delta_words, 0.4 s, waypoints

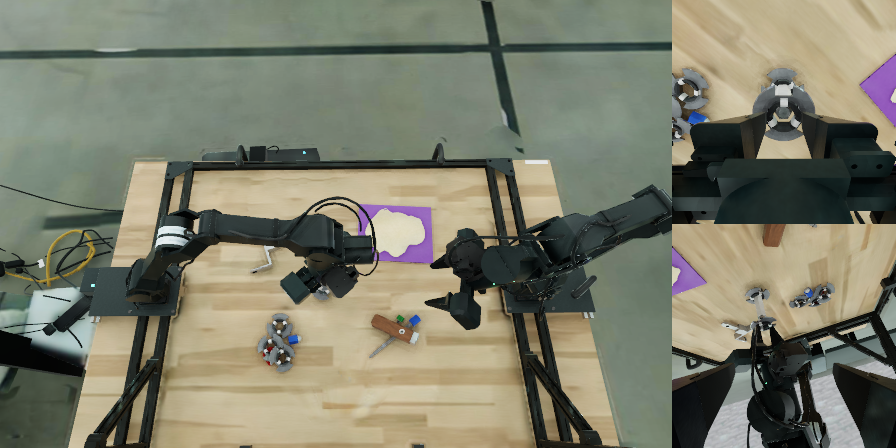R 180 775 236, -72 70 2, -25 -24 -94, 80. L -41 929 305, -1 100 3, 76 -2 66, 34. Camera 1042, -1 91 43, 100 1 0

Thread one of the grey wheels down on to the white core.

L down 17 tipaway 0 close 34
